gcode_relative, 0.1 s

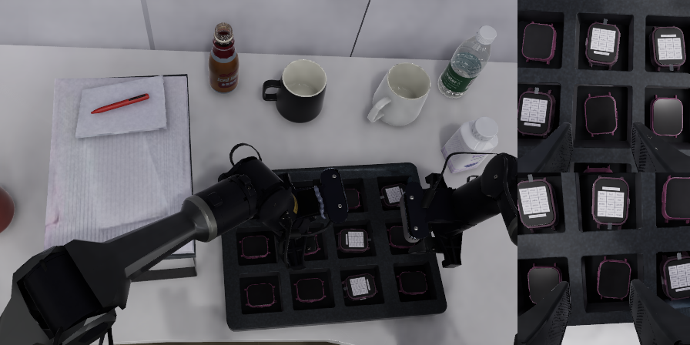R 266 -277 91, -1 29 -96, 100 4 0, 47. L 264 -95 94, 5 -38 -92, -99 -14 0, 46. Camera -14 21 933, 41 -5 -91, 1 -100 6

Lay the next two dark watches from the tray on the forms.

T1 G91 G1 X2.5 Y-0.1 Z-2.1 A0.2 B0.2 C0.0 S46.9
T2 G91 G1 X0.1 Y-2.5 Z-2.9 A0.0 B0.0 C0.0 S46.5
